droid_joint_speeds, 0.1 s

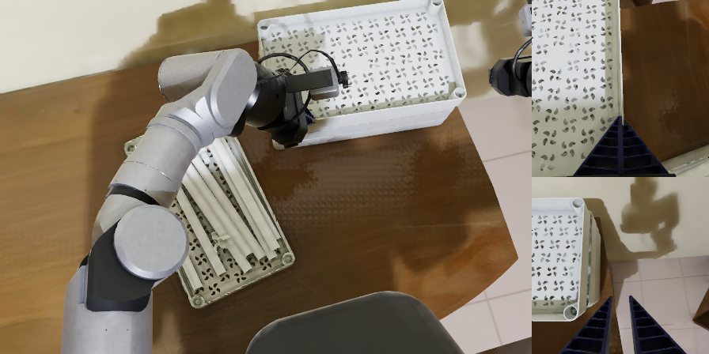R joints -14 -77 2 -100 -67 65 -68, 439 -475 174, 53 -6 -84, -11 -99 0, 23. L joints -97 10 -96 -27 -36 -58 -16, 454 -147 135, -8 -59 -81, -99 13 0, 2. Camera 146 22 1095, 24 -7 -97, -27 -96 0

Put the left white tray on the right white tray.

[0.00, 0.00, 0.00, 0.00, 0.00, 0.00, 0.00, 0.77, 0.01, 0.13, -0.01, -0.33, -0.01, 0.28, -0.11, 1.00]
